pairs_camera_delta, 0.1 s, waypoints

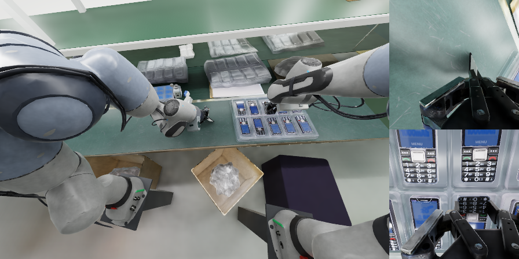R 482 -114 781, 9 44 89, -99 7 7, 50. L 75 -70 770, 48 4 88, 55 -79 -27, 3. Camera 714, -8 -47 -88

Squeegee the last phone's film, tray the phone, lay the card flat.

R: position x=-5 y=-9 z=+4 rotation rx=+1.0 ry=+0.1 rz=+1.2 grip=-41 | L: position x=-2 y=+0 z=-2 rotation rx=+0.0 ry=-0.1 rz=+0.1 grip=-3
